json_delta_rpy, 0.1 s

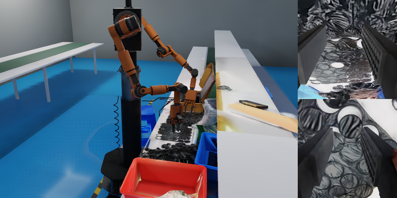R 322 -252 73, 0 1 -100, -87 -49 0, 29. L 451 41 77, -19 -46 -87, 92 -39 1, 37. Base. Camera 127 -1903 909, 0 94 -34, 100 0 0

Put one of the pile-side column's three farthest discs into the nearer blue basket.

{"left": {"grip": 0.52}}
